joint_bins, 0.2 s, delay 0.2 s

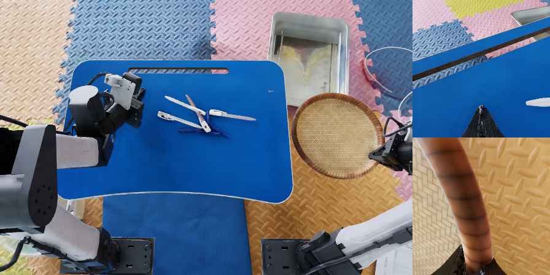R joints -52 130 78 -49 -21 -25, 256 -460 -66, 17 37 -91, -47 -78 -41, 11. L joints 4 105 29 45 28 16, 399 174 36, 78 -43 -46, -48 -88 0, 0. Camera 56 -4 722, 31 1 -95, 1 -100 -1

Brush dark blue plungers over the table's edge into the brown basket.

128 127 128 128 127 128 0 128 128 129 128 128 129 0
